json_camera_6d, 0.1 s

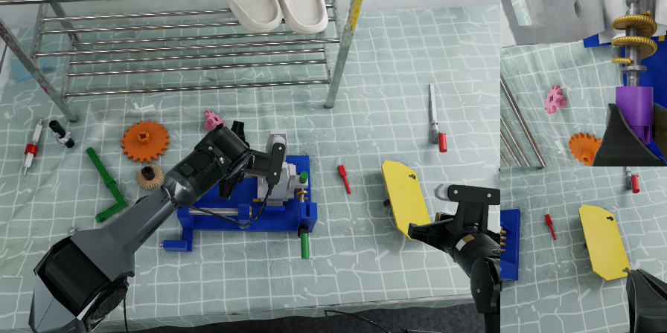R 326 89 717, 11 -21 97, 99 10 -9, 0. L -32 -7 841, 1 7 100, -20 98 -6, 28. Camera 899, -1 -43 -90
{"right": {"position": [0.326, 0.089, 0.717], "rotation": [0.078, -0.972, -0.222, 0.991, 0.099, -0.086], "gripper": 0.000}, "left": {"position": [-0.032, -0.007, 0.841], "rotation": [0.980, 0.199, -0.023, -0.200, 0.978, -0.064], "gripper": 0.028}}

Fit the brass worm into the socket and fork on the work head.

{"right": {"position": [0.326, 0.090, 0.717], "rotation": [0.078, -0.972, -0.222, 0.991, 0.099, -0.085], "gripper": 0.000}, "left": {"position": [-0.021, -0.014, 0.841], "rotation": [0.978, 0.206, -0.041, -0.207, 0.978, -0.014], "gripper": 0.000}}
